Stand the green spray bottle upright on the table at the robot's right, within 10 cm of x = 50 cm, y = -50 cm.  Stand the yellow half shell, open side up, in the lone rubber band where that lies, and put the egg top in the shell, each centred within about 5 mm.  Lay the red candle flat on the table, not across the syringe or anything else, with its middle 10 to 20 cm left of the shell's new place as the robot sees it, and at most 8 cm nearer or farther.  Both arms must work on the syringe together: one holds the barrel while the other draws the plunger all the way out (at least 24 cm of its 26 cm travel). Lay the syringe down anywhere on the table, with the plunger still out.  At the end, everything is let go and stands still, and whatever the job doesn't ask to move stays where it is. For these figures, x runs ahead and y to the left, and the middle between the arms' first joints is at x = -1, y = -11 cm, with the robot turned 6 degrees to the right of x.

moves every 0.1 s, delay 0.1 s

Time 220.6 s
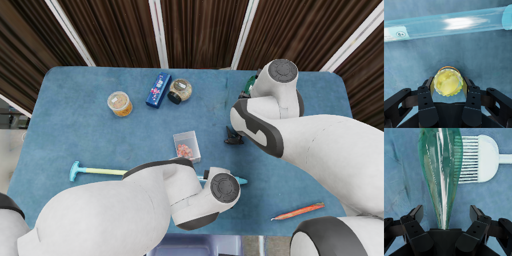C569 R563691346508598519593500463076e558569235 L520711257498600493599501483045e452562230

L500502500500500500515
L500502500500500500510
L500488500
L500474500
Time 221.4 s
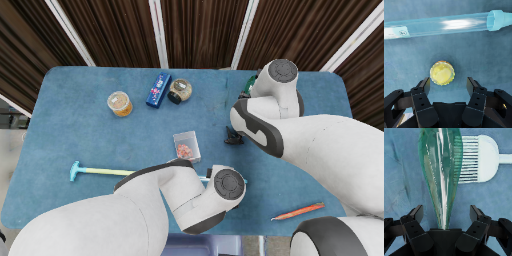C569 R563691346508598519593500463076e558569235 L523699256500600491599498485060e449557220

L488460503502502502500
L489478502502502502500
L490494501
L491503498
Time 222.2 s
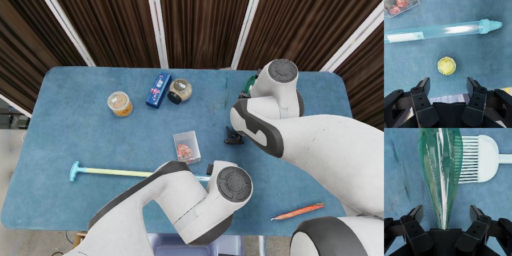C569 R563691346508598519593500463076e558569235 L520688257498600494599501484060e446553207

hold
L502500499
L502500500
hold
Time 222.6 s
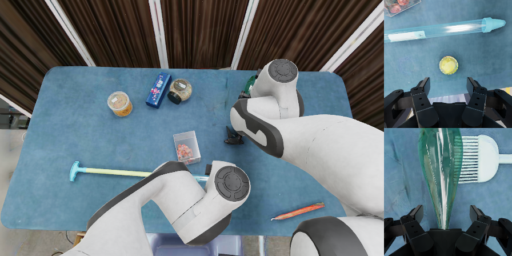C569 R563691346508598519593500463076e558569235 L520689257498600493599501483060e446553207

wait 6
R494508497500499500500 L485498505
R487517495500498500500 L468497509
R488527498 L443495515
R491534502 L422492520
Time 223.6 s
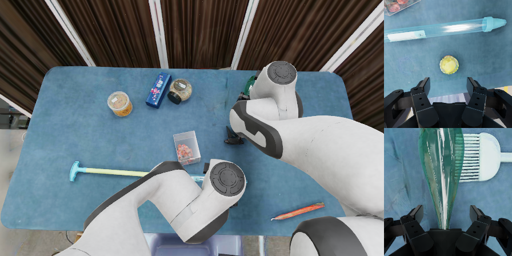C569 R561693344507598519593500464076e558570236 L516689258500599489599498483060e445552205

R497537508 L408489521504499502500
R501539512 L403485520505499503500
R504536514 L403484517505499503500
R504532515 L406484515504500503500
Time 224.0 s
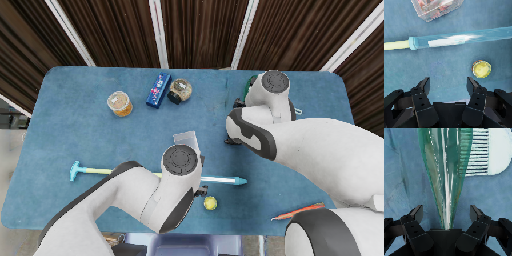C569 R560702343506598519593501464076e558572238 L491688267501599490599498483060e442551196

R504528517 L409485514503500503500
R504525518501499498500 L411486513503500502500
R504519517501498497500 L411487512
R503515515501498497500 L410487511502500502500
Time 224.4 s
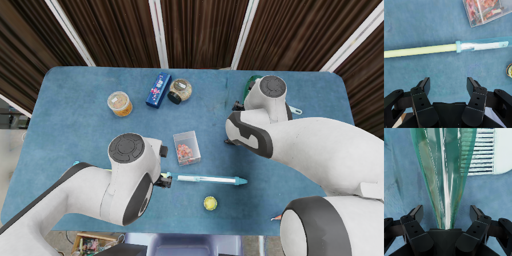C569 R560707344506598519593502464076e558575241 L465685273501600492599497484060e439551189

R503511514501499497500 L409488509501501503500
R502509513 L409488507501501504500
R502508513 L410488503501501504500
R502508512501498497500 L412488499501501504500
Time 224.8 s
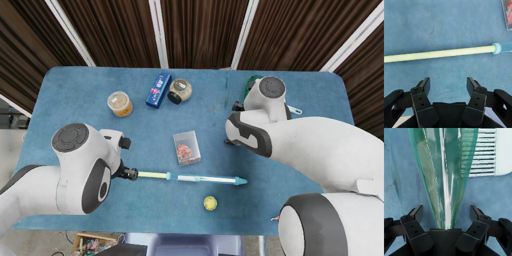C569 R560708345506598519593501464076e558577243 L442684277502600492599497485060e437550187

R502508511500499498460 L423489496500501504500
R501508508500499499460 L433489494500501503500
R501505505500500500460 L458490494500502503500
R501502502500500500460 L478491496500502503500
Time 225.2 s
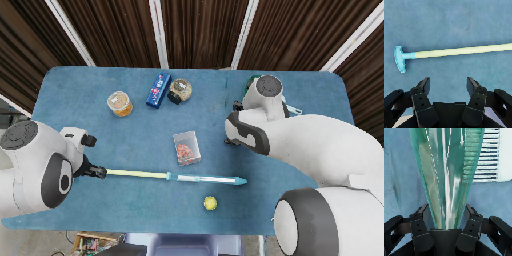C569 R561710348508598520594500465055e558579244 L417682278502600493599497485060e435550188

R501502499500500500460 L491492497500502504500
R501502497499500500460 L497492497499502504500
R502485496499500500460 L497492497499502504500
R503469494 L497492497499501503500
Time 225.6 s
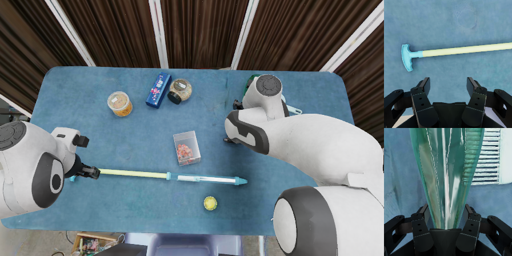C569 R561710348508598520594500465055e558579245 L416682277501600493599498484060e435550187

R506449492497499499490 L498493498
R508431488496498499490 L499495498
R511422482489493496490 L500497498
R513421475482488494490 L501499498
